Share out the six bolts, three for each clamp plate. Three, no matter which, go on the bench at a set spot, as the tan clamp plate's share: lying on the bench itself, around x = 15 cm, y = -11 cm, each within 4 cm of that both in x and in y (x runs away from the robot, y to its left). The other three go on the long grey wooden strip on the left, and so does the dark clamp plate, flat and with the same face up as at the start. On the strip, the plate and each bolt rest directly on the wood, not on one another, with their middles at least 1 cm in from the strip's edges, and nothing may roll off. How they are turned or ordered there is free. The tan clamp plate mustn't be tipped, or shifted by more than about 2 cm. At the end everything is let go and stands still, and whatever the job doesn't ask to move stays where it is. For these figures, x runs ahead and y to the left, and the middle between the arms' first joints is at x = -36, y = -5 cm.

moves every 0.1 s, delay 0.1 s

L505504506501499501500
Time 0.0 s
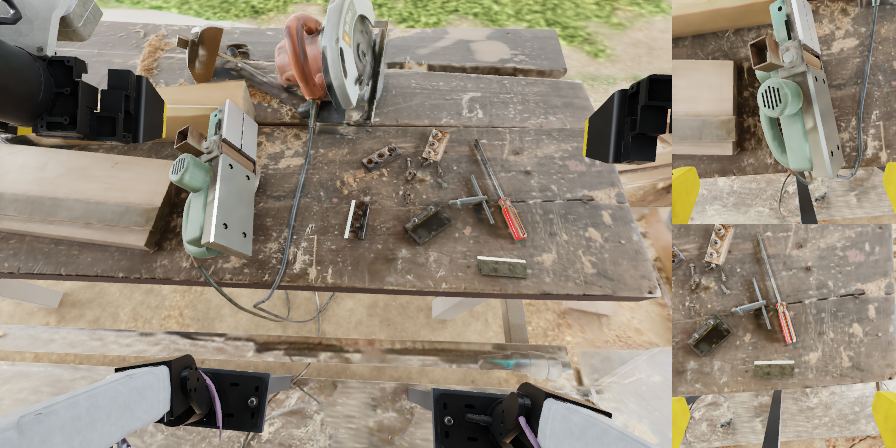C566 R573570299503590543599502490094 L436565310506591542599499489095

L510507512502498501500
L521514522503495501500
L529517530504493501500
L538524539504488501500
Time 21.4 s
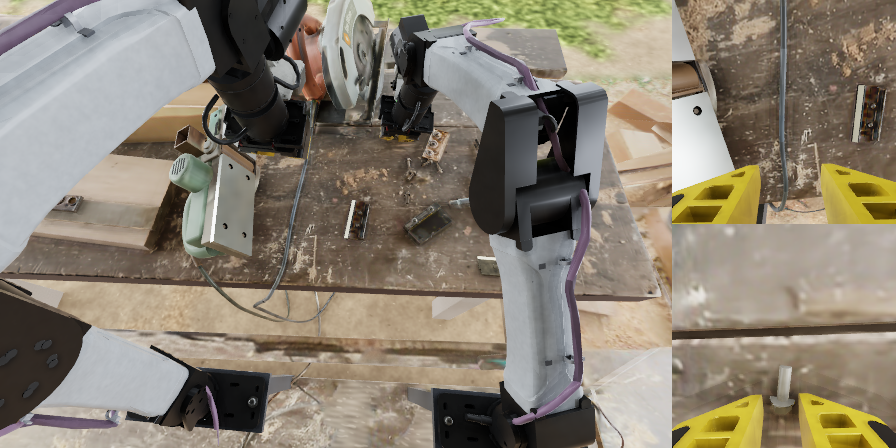C566 R524641363489597520599513490018 L478597322506598518599497484031

R518456489499499500500 L545511506499493501500
R540459477499500498500 L544513506499494502500
R560459470502500497500 L544514506499494502500
R574465462502501496507 L544516505499494502500
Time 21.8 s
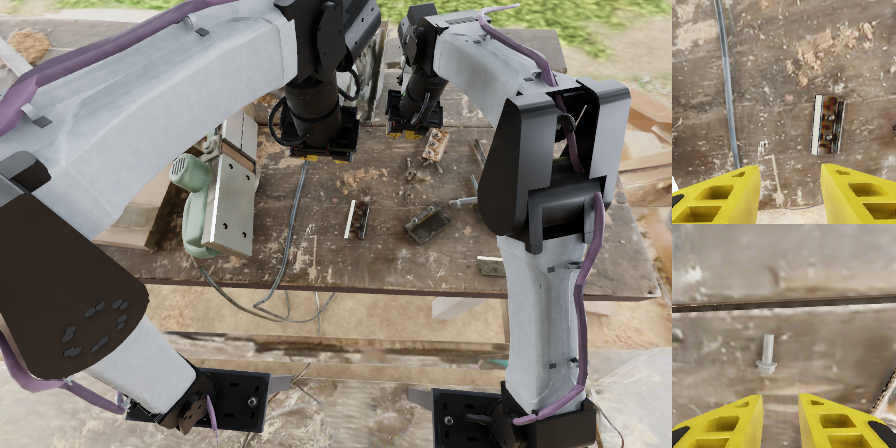C566 R530635358490598517599511491018 L494602323506599515599497485031

R578471465503500495507 L543517504498494502500
R573477469504499494510 L543518504498495502500
R569481468503497494507 L543519504498495502500
R560483471503497495500 L542522503499495502500
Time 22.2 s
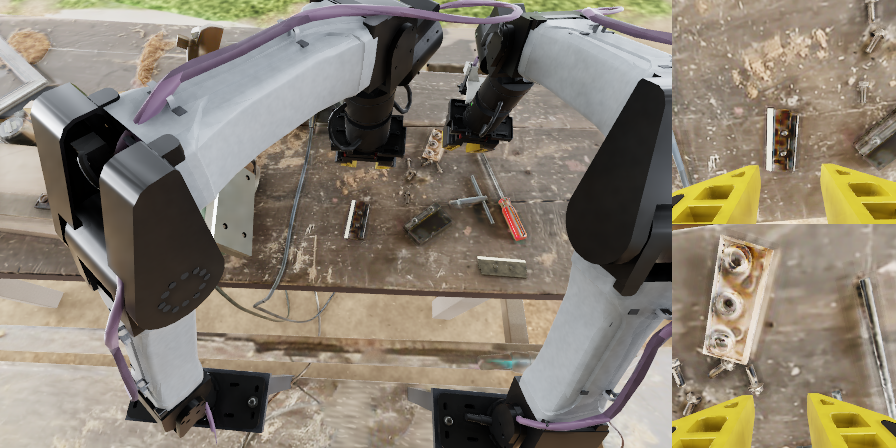C566 R555629344497599515599505486028 L509609324505599513599497487031

R554482475504497496500 L542524502499495502500
R540483483504496497500 L537528503499496502500
R529485487503496498500 L532530504500496502500
R515487494503496499500 L522532504500496502500
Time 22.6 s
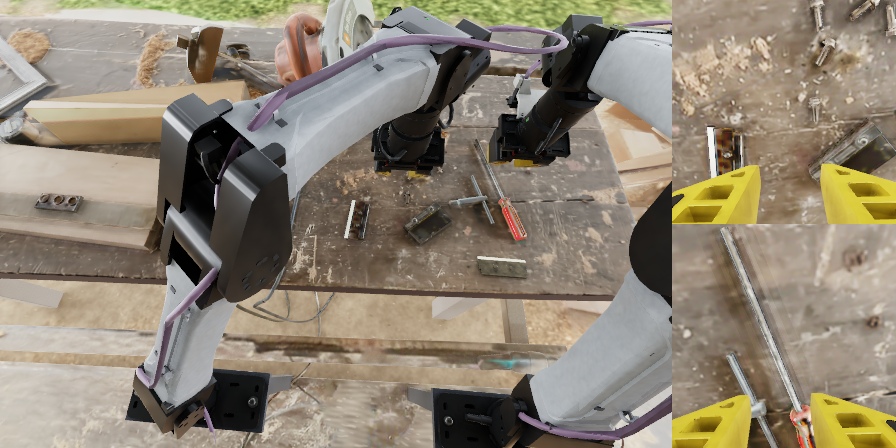C566 R573627335501599515599501485030 L523617325504599511599497488031

R506489497503497500500 L516532504501496502500
R501489499503497501500 L512528505502497501500
R500488501503498501500 L509525505502497500500
R499488501503499501500 L505522503502498501500
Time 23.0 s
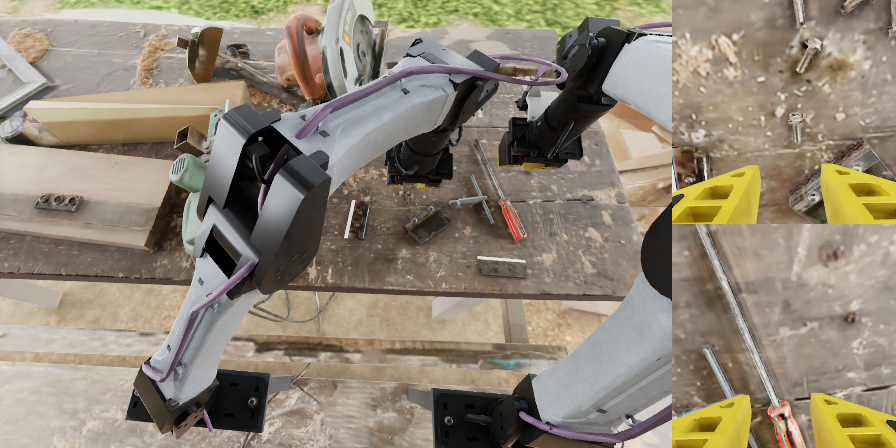C566 R576627333502599515599500488030 L528626325503600509599498489031

R499488501503499501500 L501522501501498502500
R499489501 L501518500500498502500
R499493500 L501513500500498503500
R499497500 L501510501
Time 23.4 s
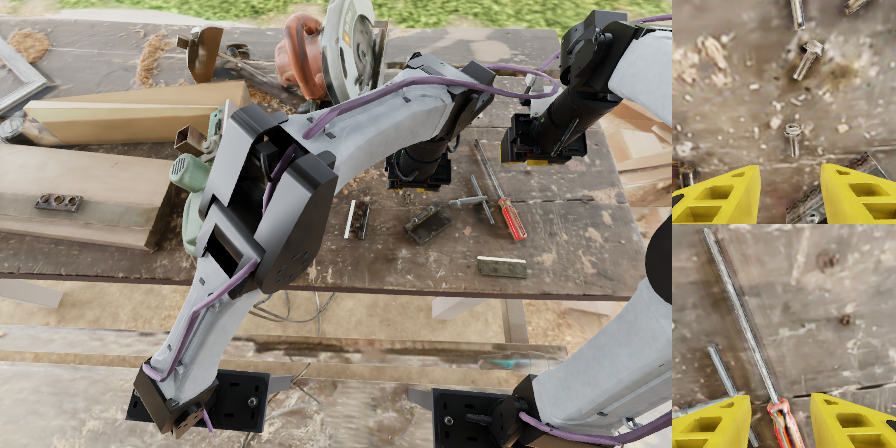C566 R576624334503598518599499489030 L528630325504599509599497490031

L501508501
L501506501
L502504501
L501503501
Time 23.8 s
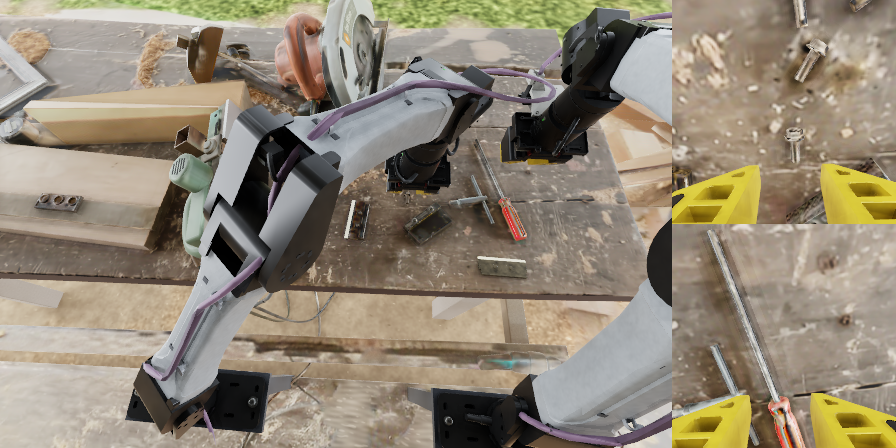C566 R576624334502598518599500489030 L528632325503600509600498491031

hold
hold
hold
hold
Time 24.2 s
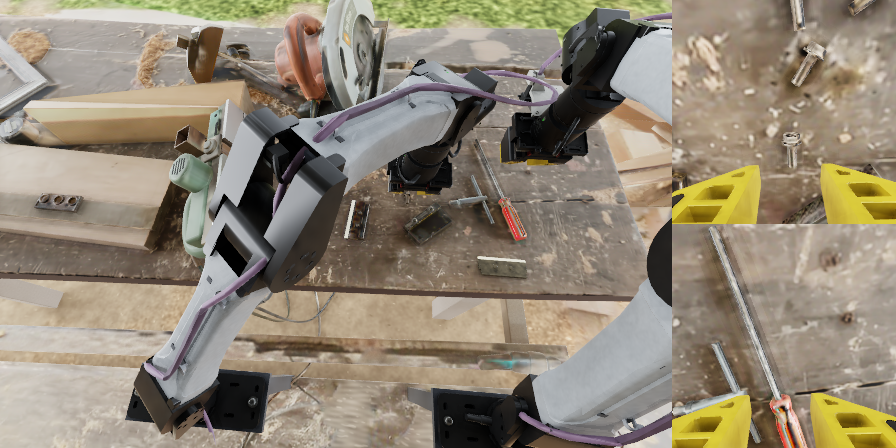C566 R575624334502598518599500489030 L529632326502599510600499491031

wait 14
L500505499501500499500
L500509498
L499513498
L501510499
